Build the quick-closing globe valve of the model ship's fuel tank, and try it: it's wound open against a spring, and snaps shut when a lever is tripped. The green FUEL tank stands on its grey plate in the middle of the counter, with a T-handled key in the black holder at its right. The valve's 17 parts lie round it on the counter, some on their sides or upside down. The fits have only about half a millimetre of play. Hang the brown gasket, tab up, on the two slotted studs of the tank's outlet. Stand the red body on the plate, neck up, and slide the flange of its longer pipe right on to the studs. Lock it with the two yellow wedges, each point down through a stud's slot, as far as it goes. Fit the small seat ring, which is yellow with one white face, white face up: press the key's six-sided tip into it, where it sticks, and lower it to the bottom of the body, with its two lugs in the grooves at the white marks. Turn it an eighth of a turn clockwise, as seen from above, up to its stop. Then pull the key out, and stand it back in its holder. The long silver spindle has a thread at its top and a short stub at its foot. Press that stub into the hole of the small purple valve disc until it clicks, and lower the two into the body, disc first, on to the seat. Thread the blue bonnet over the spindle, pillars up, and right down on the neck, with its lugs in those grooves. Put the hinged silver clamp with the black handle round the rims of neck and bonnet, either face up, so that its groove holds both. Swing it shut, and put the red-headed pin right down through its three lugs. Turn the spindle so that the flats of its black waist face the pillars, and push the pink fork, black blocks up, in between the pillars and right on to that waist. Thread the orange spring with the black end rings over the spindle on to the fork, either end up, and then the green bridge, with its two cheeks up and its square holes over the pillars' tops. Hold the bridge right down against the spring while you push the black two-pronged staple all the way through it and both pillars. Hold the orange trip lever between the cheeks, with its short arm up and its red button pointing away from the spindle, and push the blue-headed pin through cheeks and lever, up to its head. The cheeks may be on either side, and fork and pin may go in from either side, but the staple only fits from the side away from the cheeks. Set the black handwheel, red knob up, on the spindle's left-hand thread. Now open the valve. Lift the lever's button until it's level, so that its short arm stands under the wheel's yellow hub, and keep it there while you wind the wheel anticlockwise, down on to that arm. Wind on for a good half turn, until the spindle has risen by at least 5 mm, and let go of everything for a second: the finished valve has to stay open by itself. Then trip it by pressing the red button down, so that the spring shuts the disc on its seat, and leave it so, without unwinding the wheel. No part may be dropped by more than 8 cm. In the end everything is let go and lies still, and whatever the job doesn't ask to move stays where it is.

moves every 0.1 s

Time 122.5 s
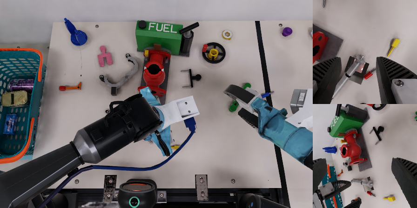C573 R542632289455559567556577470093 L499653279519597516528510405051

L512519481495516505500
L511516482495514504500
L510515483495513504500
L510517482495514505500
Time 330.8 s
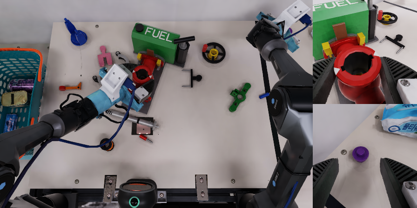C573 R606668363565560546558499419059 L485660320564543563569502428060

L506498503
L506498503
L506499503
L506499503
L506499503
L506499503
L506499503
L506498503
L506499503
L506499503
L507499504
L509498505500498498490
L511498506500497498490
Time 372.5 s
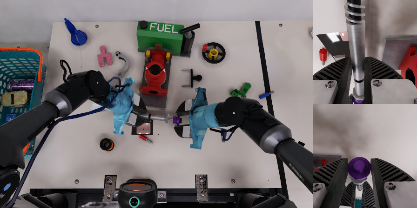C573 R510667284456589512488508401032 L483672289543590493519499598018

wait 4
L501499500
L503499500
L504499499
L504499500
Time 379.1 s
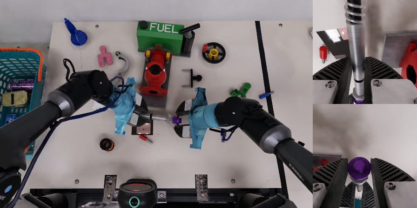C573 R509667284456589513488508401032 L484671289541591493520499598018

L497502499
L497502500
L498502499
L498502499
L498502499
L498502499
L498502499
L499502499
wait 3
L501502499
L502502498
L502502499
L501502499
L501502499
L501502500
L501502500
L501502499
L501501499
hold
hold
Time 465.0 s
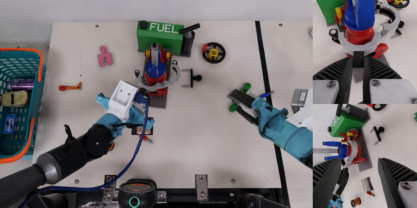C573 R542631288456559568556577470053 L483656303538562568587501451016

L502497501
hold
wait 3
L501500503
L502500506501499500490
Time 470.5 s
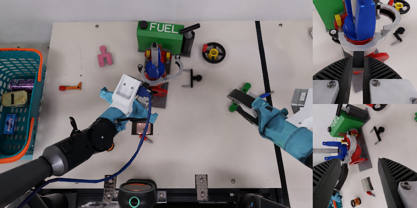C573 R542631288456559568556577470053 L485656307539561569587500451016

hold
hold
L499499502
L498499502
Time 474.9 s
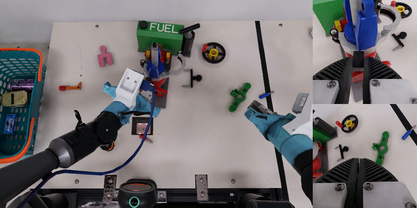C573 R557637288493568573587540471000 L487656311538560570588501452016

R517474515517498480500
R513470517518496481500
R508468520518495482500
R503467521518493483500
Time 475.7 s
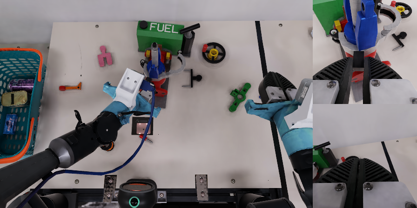C573 R559619301501537593599510495000 L487656311538560570588501452016

R470485527512482485500
R469487528512482485500
R474490531512484485500
R481490533512487485500
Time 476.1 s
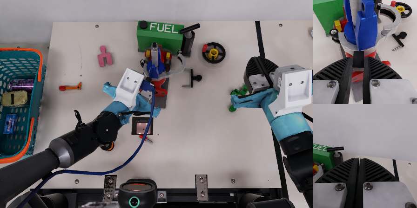C573 R550618310486529595598492516000 L487656311538560570588501452016

R490489525511494489500
R488496525509493490500
R482500527508489490500
R471510524505483492500
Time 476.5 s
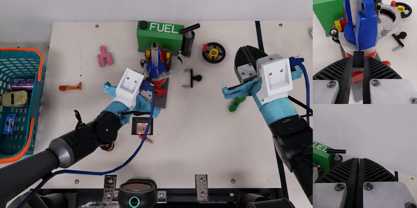C573 R545621318480526595594480526000 L487656311538560570588501452016

R466515519503480493500
R473510511502485496500
R473512506500485498500
R472516504498484499500
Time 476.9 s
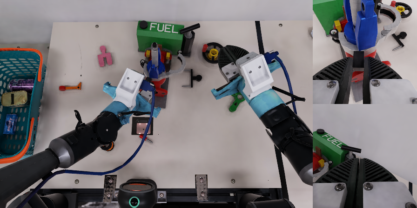C573 R536628322464528589587475543000 L487656311538560570588501452016

R476513503498486500500
R475517498496485500500
R474520496495484500500
R479516496496487501500
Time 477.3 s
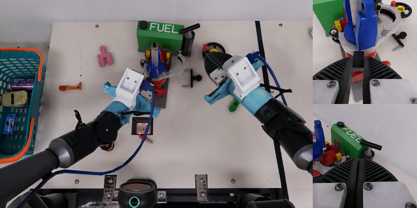C573 R528636320450534580578477558000 L487656311538560570588501452016

R479519493495486501500
R478521490493484502500
R482517492494487502500
R481519488493486502500
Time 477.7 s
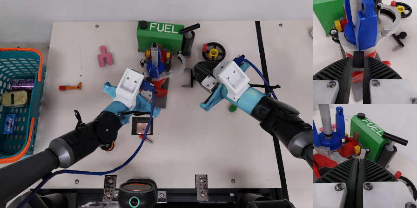C573 R522643317439539568568483571000 L487656311538560570588501452016

R481520486492486502500
R484516488493489503500
R485515488493489502500
R487513489494491502500
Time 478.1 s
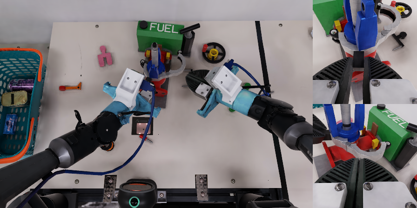C573 R516650312430544556559491580000 L487656311538560570588501452016

R488512489494491502500
R490510491495492502500
R491507496496494502500
R492505500497496502500
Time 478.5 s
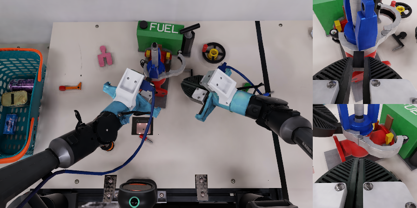C573 R514654309426546548553497585000 L487656311538560570588501452016

R492504502498497502500
R493501501499497501500
R493500503
R493499505
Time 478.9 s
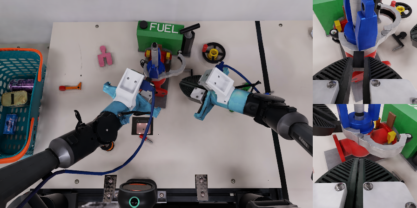C573 R512656310425547546551498586000 L487656311538560570588501452016

R493500506
R494499506
R496498505
R497497504
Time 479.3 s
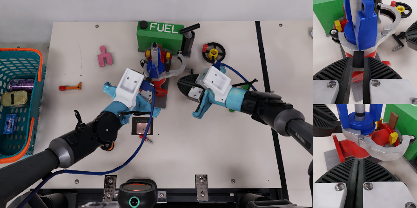C573 R511657311424547545550498586000 L487656311538560570588501452016

R498497503
R499497503
R499497503
R499497503
R499498503
R499499502
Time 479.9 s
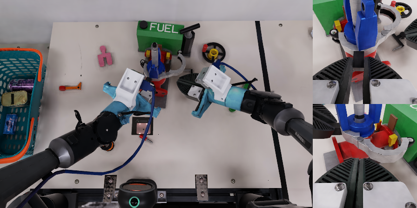C573 R511656311424546545550498586000 L487656311538560570588501452016

hold
hold
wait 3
R502499506
R503499513500501501500
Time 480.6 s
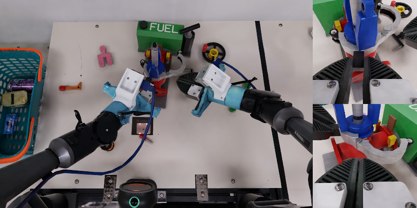C573 R510656313424546546551499586000 L487656311538560570588501452016

R502499517
R501500517
R499500517
R497500517
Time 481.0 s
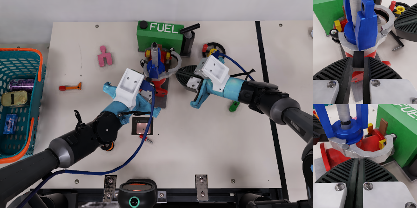C573 R510656319424545546551499586000 L487656311538560570588500452016

R495500516
R493500516
R491500514
R491500511
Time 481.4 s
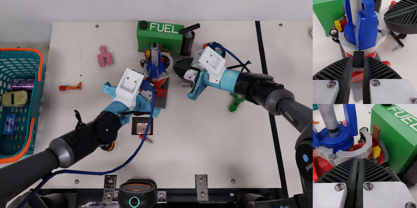C573 R508656324424545546552500585000 L487656311538560570588500452016

R491500508
R492501506
R492501505
R493501503
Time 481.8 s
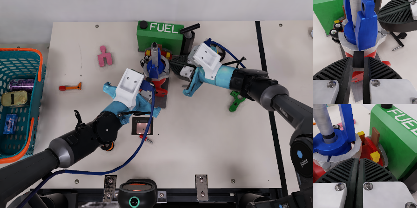C573 R505656327424546546552499586000 L487656311538560570588500452016

R492500502
R492500502
R494500502
R495499501
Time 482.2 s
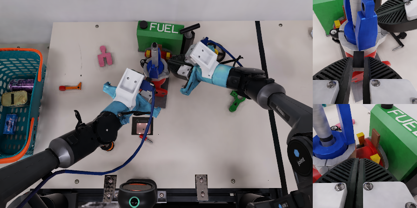C573 R504656328425546547552499585000 L487656311538560570588500452016

R496499499
R496499499
R496498498
R496499498
R497499498
R497498498
R497498498
R497499498
R497499498
R497499498
R497499499
R498499498
R498499499
R498499499
R499499499
R499499499
R499499499
R499499499
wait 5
L502500500500500500524
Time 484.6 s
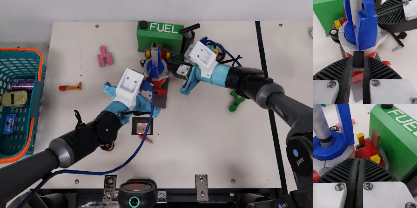C573 R504656328425546547552499585000 L487655311538560570588500452018

L502500500500500500524
L501501500500500500519
L499505498
L498506497
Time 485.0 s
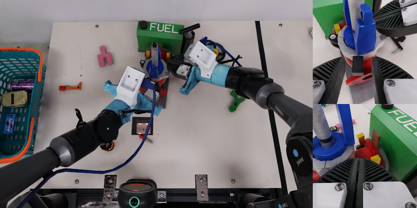C573 R504656328425546547552499585000 L488654312539559570588500452038

L498505497
L498504498
L498503499
L498501499
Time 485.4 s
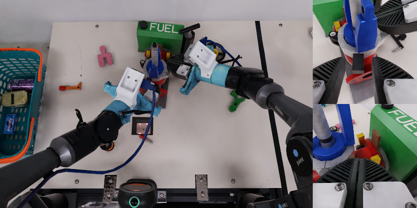C573 R504656328425546547552499585000 L487655311538560570588500452038

hold
hold
hold
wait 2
R506499495 L498496496
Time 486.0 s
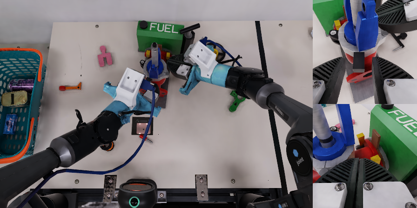C573 R504656328424546546552499585000 L487656311538560570588500452038

R514499491 L495493491
R521497488 L494490487
R528498489 L495489486
R527502495499504497500 L497491489
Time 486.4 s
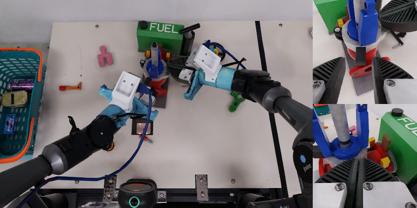C573 R504652322420543542546500589000 L485654308538560570588501452038

R529501506501508496500 L498493491
R527499512502511496500 L499494492
R527497514502512497500 L500494492
R527498515502512497500 L500494493
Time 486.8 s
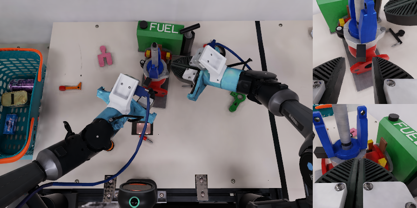C573 R506649322420541544547498588000 L484652306538560571588501452038

R528500516501513496500 L500495494
R527502516501513496500 L500495495
R527503515501513496500 L500495495
R527503515501512496500 L500495494
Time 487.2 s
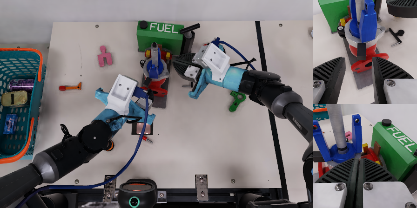C573 R507646323421539548550495586000 L483651305537560571588501453038

R527504515501512496500 L501495494
R526506514500511496500 L502496496
R524508513499511496500 L502497497
R523510512498510496500 L502498497
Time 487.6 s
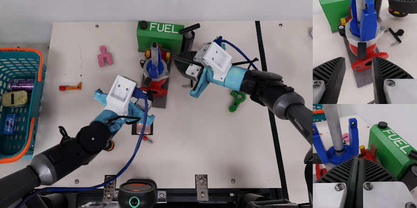C573 R508645324422538550552494585000 L483651305537560571588501453038

R523510511498510496500 L503497497
R523510511498509496500 L502497498
R523510511498509496500 L502498498
R519509510499508497500 L502499499
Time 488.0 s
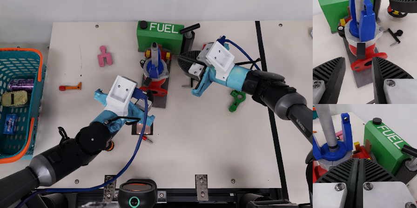C573 R512646326425540553555493583000 L483650304538560571588501452038

R512506506499506498500
R506503503500503498500
R502500501
hold
